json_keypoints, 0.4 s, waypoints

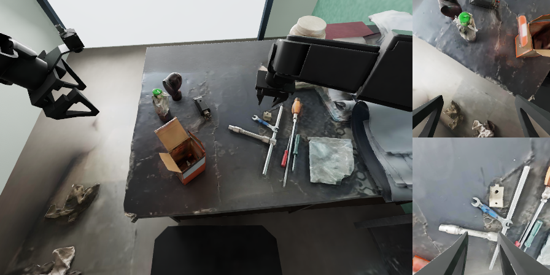R 602 -156 103, 1 2 -100, -22 -98 -2, 37. L 500 299 244, 24 -34 -91, -82 -57 0, 91. Base. Camera 217 27 548, 50 1 -86, 0 -100 -2
{"right": {"points": [601.1, -158.1, 223.0, 608.6, -128.3, 103.6, 596.3, -184.0, 102.6]}, "left": {"points": [471.5, 340.4, 352.7, 454.8, 267.5, 243.7, 545.7, 331.1, 243.7]}, "base": [0.0, 0.0, 0.000]}

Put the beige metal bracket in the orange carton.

{"right": {"points": [610.8, -181.0, 181.7, 617.0, -151.5, 61.9, 602.8, -208.2, 61.5]}, "left": {"points": [471.5, 340.4, 352.7, 454.4, 267.3, 243.6, 546.2, 331.4, 243.6]}}
